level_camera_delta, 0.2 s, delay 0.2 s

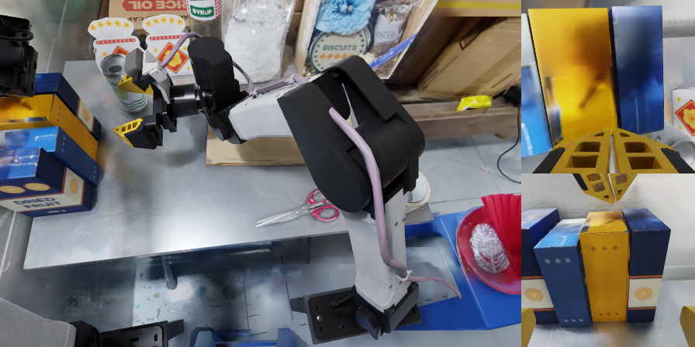R -213 411 310, -99 8 -14, -14 2 99, 94. L -337 350 301, -28 94 21, -7 -24 97, 0. Camera 552, 7 90 42, 100 -8 0

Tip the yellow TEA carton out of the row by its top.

R500500500 L504545488493500496500
